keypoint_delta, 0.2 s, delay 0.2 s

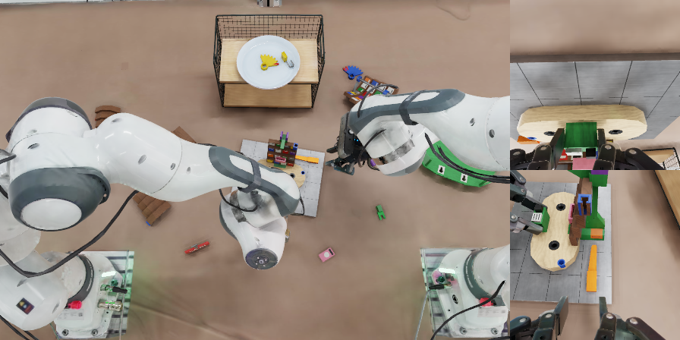R 196 987 376, -50 86 12, 17 -4 98, 35. L 36 1016 313, 13 70 70, -98 -1 19, 35. Camera 1065, -3 95 32, 100 3 0

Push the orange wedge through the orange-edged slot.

R499500502500501496502500505 L501503501534502491466502505
